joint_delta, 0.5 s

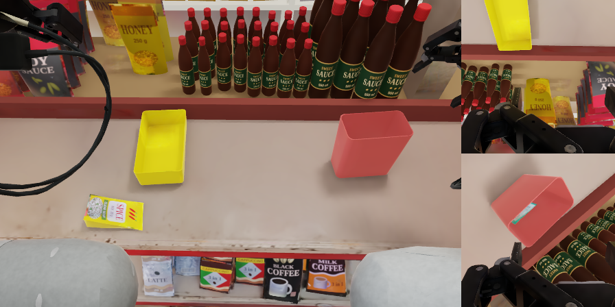R joints -2 -37 -25 -154 15 128 1, 384 -333 300, 31 36 -88, 45 76 47, 88. L joints 3 -64 8 -161 6 125 6, 343 302 400, 48 3 -88, -3 100 1, 88. Camera -106 3 716, 62 3 -78, 3 -100 -2

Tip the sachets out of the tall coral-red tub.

R551680400588623434505500
